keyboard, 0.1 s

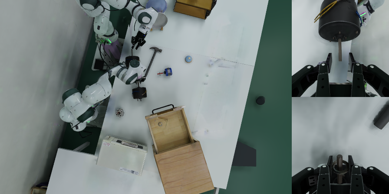R -66 1505 205, 3 97 -26, 99 0 13, 32. L -97 1462 502, -48 59 -65, -77 -64 -1, 40. Camera 1554, 0 100 5, 100 0 0

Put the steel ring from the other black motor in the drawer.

R> x32
